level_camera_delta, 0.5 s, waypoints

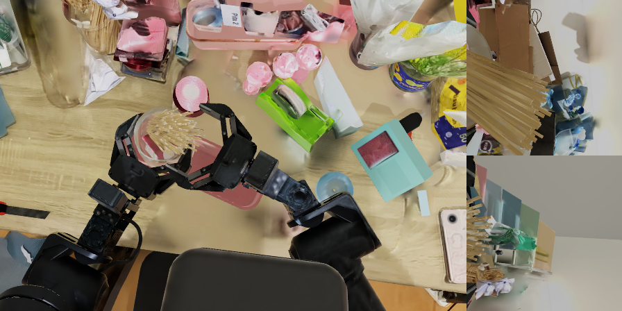R -85 859 184, -88 0 48, 48 -6 87, 100. L -113 931 208, 49 0 87, 87 0 -49, 94. Camera 1160, 0 99 17, 100 0 0

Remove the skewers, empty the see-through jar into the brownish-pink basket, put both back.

R494500504501500501443 L500500500500500500475
